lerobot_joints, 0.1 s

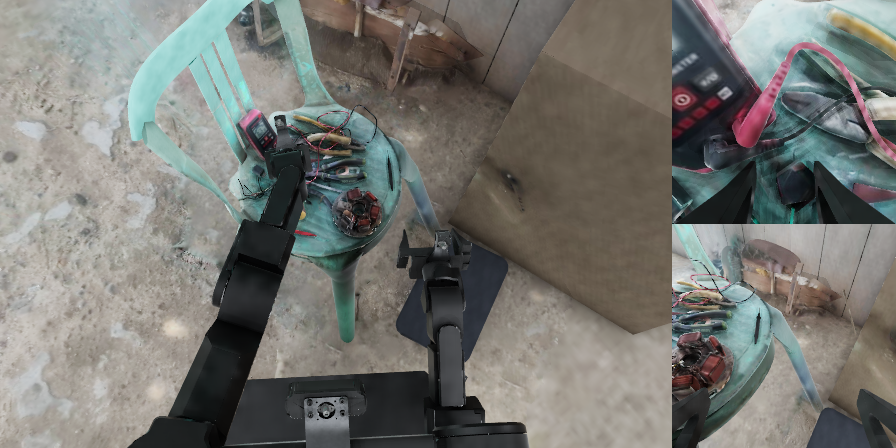R joints 3 4 -2 -114 -5 0 42, 436 -231 120, 93 -1 -36, -1 -100 -1, 100. L joints 57 11 -18 20 17 25 -40, 689 68 18, 56 6 -83, 15 -99 3, 38. Camera 63 -8 1180, 36 -2 -93, -5 -100 1
{"right_j1.pos": 2.7, "right_j2.pos": 4.2, "right_j3.pos": -2.2, "right_j4.pos": -113.6, "right_j5.pos": -5.4, "right_j6.pos": 0.0, "right_j7.pos": 41.9, "right_grip.pos": 100, "left_j1.pos": 56.7, "left_j2.pos": 11.3, "left_j3.pos": -17.9, "left_j4.pos": 19.7, "left_j5.pos": 17.0, "left_j6.pos": 24.6, "left_j7.pos": -40.4, "left_grip.pos": 38}

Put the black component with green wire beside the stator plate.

{"right_j1.pos": 2.5, "right_j2.pos": 4.1, "right_j3.pos": -2.1, "right_j4.pos": -113.9, "right_j5.pos": -5.2, "right_j6.pos": -0.1, "right_j7.pos": 42.3, "right_grip.pos": 99, "left_j1.pos": 56.6, "left_j2.pos": 12.0, "left_j3.pos": -17.7, "left_j4.pos": 19.5, "left_j5.pos": 17.3, "left_j6.pos": 24.3, "left_j7.pos": -40.4, "left_grip.pos": 38}
